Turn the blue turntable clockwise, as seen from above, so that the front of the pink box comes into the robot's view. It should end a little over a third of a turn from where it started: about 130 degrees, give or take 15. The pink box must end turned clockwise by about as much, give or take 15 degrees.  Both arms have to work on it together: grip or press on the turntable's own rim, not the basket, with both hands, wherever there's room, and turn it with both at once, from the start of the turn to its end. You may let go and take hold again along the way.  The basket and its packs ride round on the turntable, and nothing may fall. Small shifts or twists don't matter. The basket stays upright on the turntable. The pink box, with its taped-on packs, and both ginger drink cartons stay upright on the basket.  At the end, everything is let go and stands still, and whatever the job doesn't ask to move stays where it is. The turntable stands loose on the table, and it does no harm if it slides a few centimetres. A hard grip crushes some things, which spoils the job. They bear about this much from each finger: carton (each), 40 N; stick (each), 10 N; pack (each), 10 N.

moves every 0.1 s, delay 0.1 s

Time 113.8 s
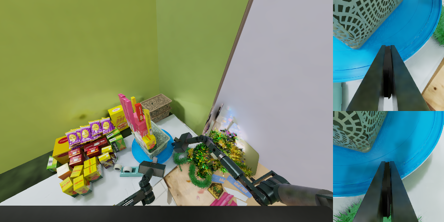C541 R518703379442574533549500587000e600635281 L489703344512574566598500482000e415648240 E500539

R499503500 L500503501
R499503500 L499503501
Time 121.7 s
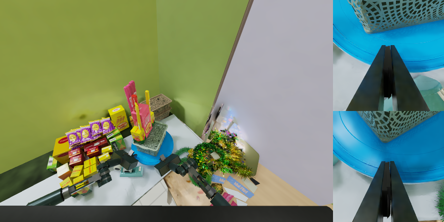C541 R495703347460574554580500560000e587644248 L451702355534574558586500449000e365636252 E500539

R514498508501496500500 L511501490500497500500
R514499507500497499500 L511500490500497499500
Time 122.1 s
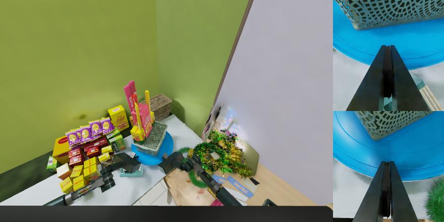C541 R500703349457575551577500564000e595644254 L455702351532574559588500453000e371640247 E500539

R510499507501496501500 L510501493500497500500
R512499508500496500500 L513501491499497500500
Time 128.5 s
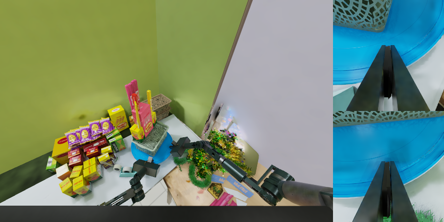C541 R514707374444574538556500583000e607634281 L481706347518573566596500473000e403648242 E500539

R495500487500504500500 L485502499499502500500
R495500489 L487502499499502501500
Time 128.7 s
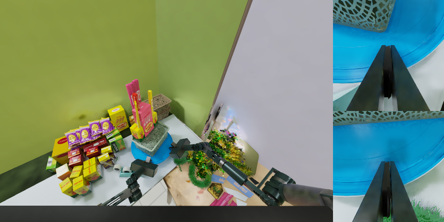C541 R513707371446574540559500581000e607636279 L478706347520573565596499471000e401648240 E500539

R495501489500502500500 L487501501500503500500
R494501488500504500500 L486501501500503500500
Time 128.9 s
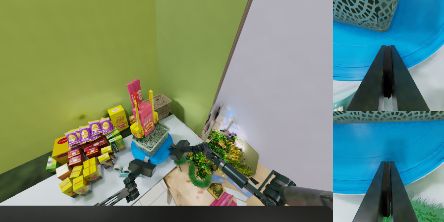C541 R512707369447574541561500580000e607637276 L476706347521573565595499469000e398648240 E500539

R493500487500504501500 L485501501500503501500
R494500489499503501500 L488501502
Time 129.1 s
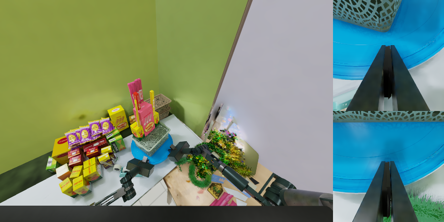C541 R511707367448574543563500578000e607638274 L473706347523573564594499467000e395647240 E500539

R493501489499503500500 L487501502500502500500
R492501489500503500500 L486501503500503500500
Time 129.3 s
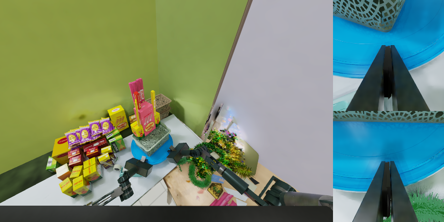C541 R510707365449574544565500576000e606639272 L470706347524573564594499466000e391647241 E500539

R491500488500503500500 L485501504500503501500
R493500490500503500500 L488501502499503501500
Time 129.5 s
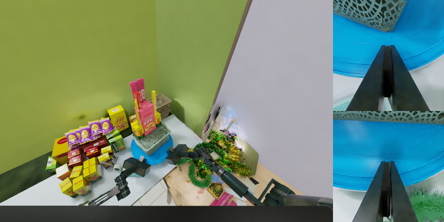C541 R508707363450574545567500574000e604640269 L468706348526573563593499463000e388646242 E500539

R492501490500503500500 L487501503499503501500
R491501489500504500500 L486501505500503500500e487496503
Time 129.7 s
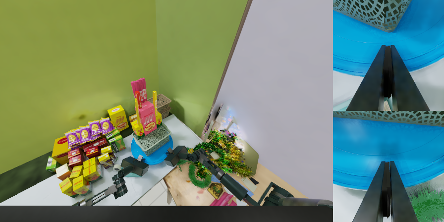C541 R507707360451574547568499573000e603641266 L465706349527573562592500461000e384645243 E500539

R490501489499504501500 L486501505500503500500e486495503
R491500491499503500500 L488501504
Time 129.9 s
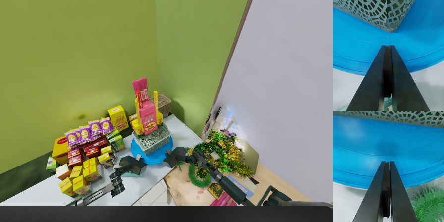C541 R505707358452574548571500571000e600642264 L462706350528573562591500459000e382644244 E500539

R491500491500503500500 L489501505500502501500
R489500490500503501500 L488501506500503500500
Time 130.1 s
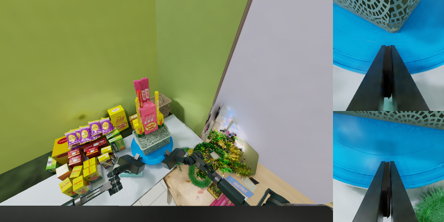C541 R503707357454574549572500569000e598643261 L460706351529573562591500457000e379643245 E500539

R489500491500504500500 L487501507500503500500
R491501492500503500500 L489501505500503501500
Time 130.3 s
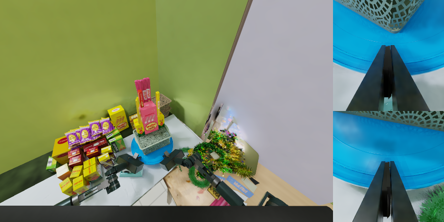C541 R501707355455574550574500567000e595643259 L458706352531573561589500455000e376642247 E500539

R489500492499503501500 L489501506499503501500
R489500493499504500500 L488501507499503500500
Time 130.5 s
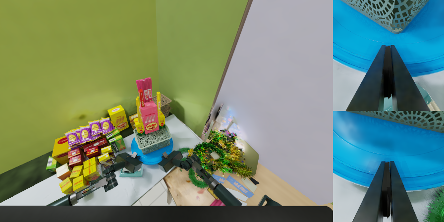C541 R499707353456573551576500565000e592644257 L456706354532573560588500453000e373640249 E500539

R487500491500504500500 L488500509500503500500
R489500493 L490501507
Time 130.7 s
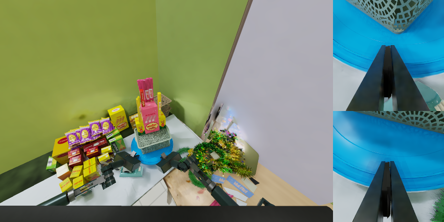C541 R496707352458574553578500563000e589644254 L453706355534573559587499451000e370639251 E500539

R489500494499502500500 L490501507500502501500
R490500495499503500500 L491501507
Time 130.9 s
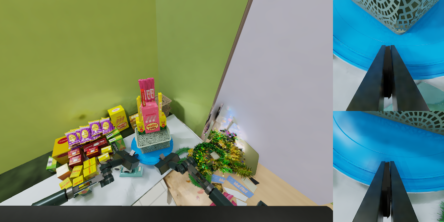C541 R494707350458573553578500562000e587643253 L452706357534573559587500450000e368638252 E500539

R490500495500503501500 L491501507500502501500
R491500495500503500500 L493501506500503500500
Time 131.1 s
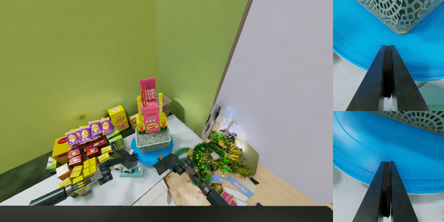C541 R492707350459574554580500560000e583643251 L450705358535573559586500449000e366636254 E500539

R492500496500503500500e497498503 L493501506
R492500497e500499506 L493501505499502501500
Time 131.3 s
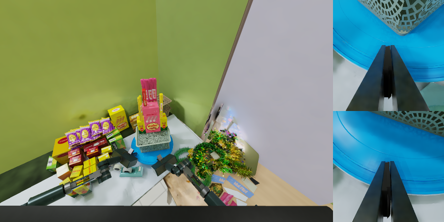C541 R490707349461574555582500557000e581643250 L449705360537573558584500446000e364634257 E500539

R493500497500501500500 L494501505
R495500497 L495501504
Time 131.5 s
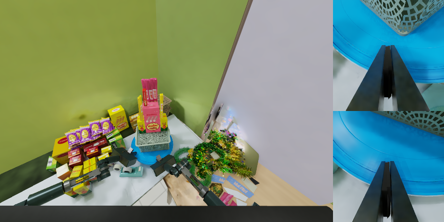C541 R489707348461573556582500557000e581642251 L448705361537573557584500445000e363633259 E500539

R495500498500501500500 L496501503500501500500
R495500499500502500500e501499507 L497501503
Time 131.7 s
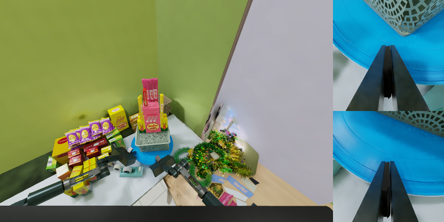C541 R487707347462574556583500556000e579642251 L447705362538573557583500445000e362632260 E500539

R496500498e504499509 L497501502
L498501501
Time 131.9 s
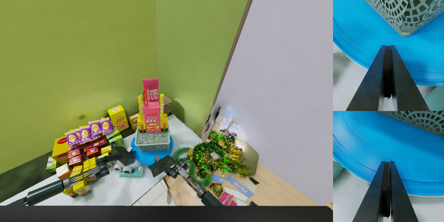C541 R486707347463574557584501554000e579642252 L446705363538573557583500444000e361632260 E500539

R499496500 L499497500
R500493500 L499494499
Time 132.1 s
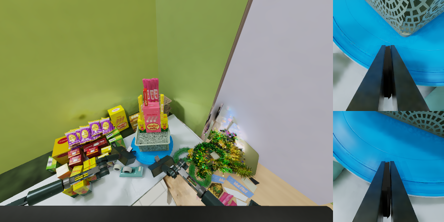C541 R486707347463573557584501555000e580642252 L446705363538573557583500444000e361632261 E500539

R501490498 L497491498
R501488496e510501505 L496489497
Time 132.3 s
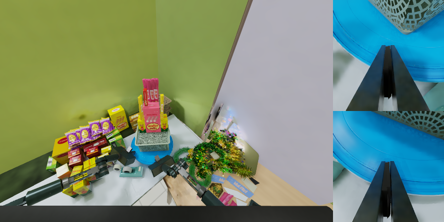C541 R487705347463574557584500554000e580642253 L445705362537574556583500444000e360631261 E500539

R500493497e508500507 L498494498e498500496
Le502502497
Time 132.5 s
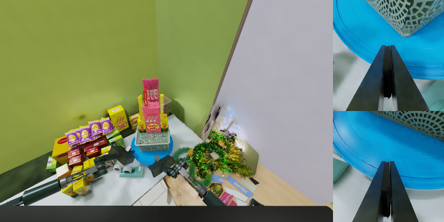C541 R487704346463574556584500554000e582642253 L444702362537574556583500444000e359630260 E500539

hold
hold
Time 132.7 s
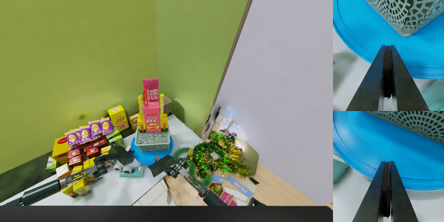C541 R487703346463574557584500554000e582642254 L444702362537574556583500444000e359631260 E500539

hold
R501495497500500500540 L496495499500501500540
R502490494500500500540 L493490497500501500540
